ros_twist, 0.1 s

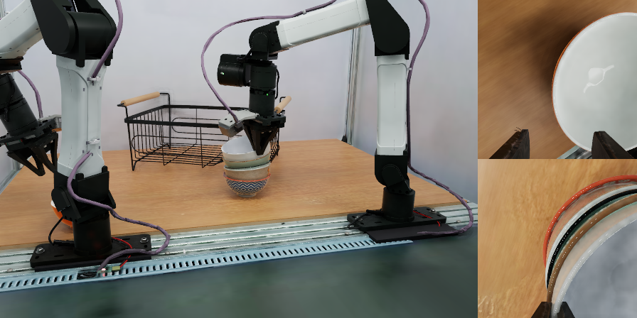R 184 -56 128, 9 1 -100, 93 36 9, 4. L 169 399 120, 7 -34 -94, -48 -83 27, 33. Camera -742 226 371, 94 -24 -26, -24 -97 0

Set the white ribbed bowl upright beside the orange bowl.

right_twist: {linear: {x: -0.006, y: 0.005, z: 0.134}, angular: {x: 0.00, y: 0.01, z: 0.03}}
right_gripper: {position: 0.000}
left_twist: {linear: {x: 0.000, y: 0.000, z: 0.000}, angular: {x: 0.00, y: 0.00, z: 0.00}}
left_gripper: {position: 0.033}
